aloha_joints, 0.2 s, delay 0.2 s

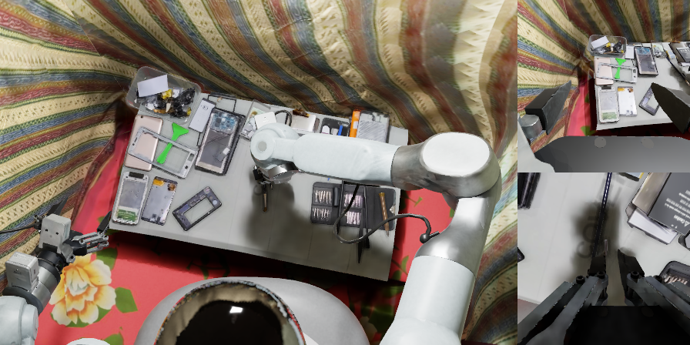R joints 18 70 -86 87 146 -29 54, 411 -36 40, 1 0 -100, 29 -96 0, 15. L joints 121 -66 -70 -135 -34 26 24, 299 338 247, 78 -20 -59, -25 -97 1, 92. Camera 116 -24 1369, 23 2 -97, 3 -100 -1
[2.118, -1.146, -1.228, -2.357, -0.590, 0.458, 0.414, 1.00, 0.309, 1.214, -1.493, 1.513, 2.554, -0.499, 0.943, 0.16]

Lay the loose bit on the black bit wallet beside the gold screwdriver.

[2.118, -1.146, -1.228, -2.357, -0.590, 0.458, 0.414, 1.00, 0.319, 1.231, -1.519, 1.500, 2.558, -0.502, 0.918, 0.16]
